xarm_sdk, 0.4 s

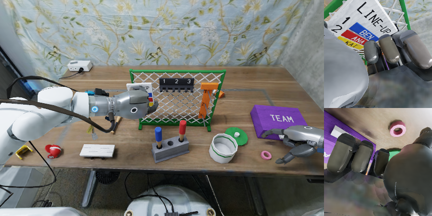R 343 -398 54, -1 26 -97, -100 -2 0, 92, tips -67 -109 234, -70 -223 234, -22 -139 139, -2 -145 134, 13 -153 126. L 469 110 211, 94 -4 -35, -2 -100 7, 84, tips -63 124 218, -68 228 218, -21 151 135, -3 156 125, 14 163 110. Camera 24 20 630, 69 2 -73, 1 -100 -2
right.set_servo_cartesian([342.6, -398.4, 53.6, -180.0, 15.0, -88.8])
right.set_gripper_position(830)
right.move_thumb(-67.3, -108.8, 234.2)
right.move_index(-70.0, -222.9, 233.9)
right.move_middle(-21.5, -139.3, 139.3)
right.move_ring(-2.1, -144.9, 133.6)
right.move_little(12.8, -153.1, 126.4)
left.set_servo_cartesian([468.6, 110.3, 211.4, 169.3, -69.4, 9.1])
left.set_gripper_position(756)
left.move_thumb(-62.8, 124.0, 218.1)
left.move_index(-67.6, 227.8, 217.9)
left.move_middle(-20.7, 150.5, 135.4)
left.move_ring(-2.8, 156.0, 125.3)
left.move_little(14.4, 163.1, 109.8)

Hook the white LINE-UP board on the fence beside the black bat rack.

right.set_gripper_position(850)
right.move_thumb(-67.2, -109.0, 234.3)
right.move_index(-69.9, -222.7, 234.0)
left.set_servo_cartesian([470.5, 103.1, 210.7, 178.3, -72.5, -0.3])
left.set_gripper_position(378)
left.move_thumb(-62.8, 123.8, 218.1)
